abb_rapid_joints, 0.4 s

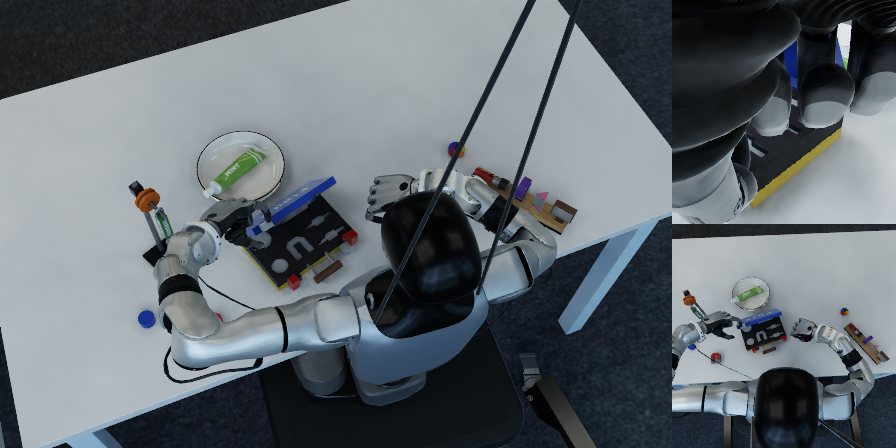R joints -21 -43 28 -15 -37 -26 43, 251 -46 86, -34 25 -91, 46 89 7, 0, tips -42 85 123, -38 98 123, -32 75 77, -47 78 73, -57 80 60. L joints -17 107 -43 -6 -31 -40 -18, 229 184 195, -27 -64 -72, 88 -47 8, 40, tips 12 71 133, 10 124 131, 14 82 77, 29 84 75, 42 84 66. Camera -418 243 1305, 49 -14 -86, -28 -96 0
T_ROB_R: MoveAbsJ [-20.7,-43.0,28.3,-14.8,-36.8,-26.3,43.3], vmax, fine, tool0;
T_ROB_R: g_MoveTo 0.0;
T_ROB_R: Set_thumb [-42.1,84.9,122.5];
T_ROB_R: Set_index [-38.1,98.4,122.5];
T_ROB_R: Set_middle [-32.5,75.1,77.3];
T_ROB_R: Set_ring [-47.2,77.9,73.0];
T_ROB_R: Set_little [-56.9,80.5,59.7];
T_ROB_L: MoveAbsJ [-16.7,107.2,-43.4,-6.5,-30.9,-40.3,-17.9], vmax, fine, tool0;
T_ROB_L: g_MoveTo 39.6;
T_ROB_L: Set_thumb [11.7,71.4,133.3];
T_ROB_L: Set_index [9.7,124.4,131.3];
T_ROB_L: Set_middle [13.9,81.8,76.6];
T_ROB_L: Set_ring [29.1,83.9,74.7];
T_ROB_L: Set_little [42.4,84.4,66.2];

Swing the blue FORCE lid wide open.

T_ROB_R: Set_thumb [-42.1,84.8,122.6];
T_ROB_R: Set_index [-38.0,98.1,122.4];
T_ROB_L: MoveAbsJ [-8.6,114.0,-53.3,-14.8,-33.0,-35.9,8.3], vmax, fine, tool0;
T_ROB_L: g_MoveTo 43.9;
T_ROB_L: Set_thumb [11.9,72.2,133.0];
T_ROB_L: Set_index [9.7,124.3,131.3];
